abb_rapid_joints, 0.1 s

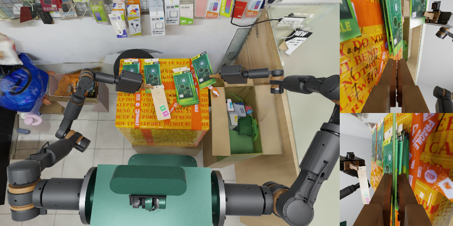R joints 15 63 99 79 54 57 -68, 535 -239 84, 15 86 -48, 13 -50 -86, 4. L joints -117 -90 121 -107 -64 78 -52, 466 53 92, 0 -92 -39, -1 -39 92, 0. Camera 30 -41 1020, 32 0 -95, 3 -100 1
T_ROB_R: MoveAbsJ [15.4,63.0,99.4,78.9,54.3,57.5,-67.9], vmax, fine, tool0;
T_ROB_R: g_MoveTo 3.9;
T_ROB_L: MoveAbsJ [-117.3,-90.3,120.8,-106.9,-64.3,78.1,-51.7], vmax, fine, tool0;
T_ROB_L: g_MoveTo 0.1;

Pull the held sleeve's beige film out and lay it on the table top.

T_ROB_R: g_MoveTo 0.0;
T_ROB_L: MoveAbsJ [-117.3,-92.0,120.8,-108.1,-61.4,82.9,-53.6], vmax, fine, tool0;
T_ROB_L: g_MoveTo 0.0;
